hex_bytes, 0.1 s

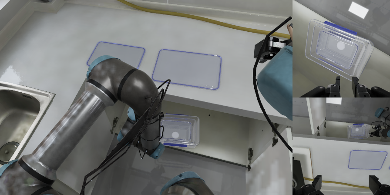R 270 395 348, 9 87 49, -98 0 19, 88. L -28 1175 632, 28 90 34, -92 35 -16, 26. Camera 813, -6 83 56, 100 7 0

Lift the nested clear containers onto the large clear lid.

8008008008008008000007E48849207CD83289FB45
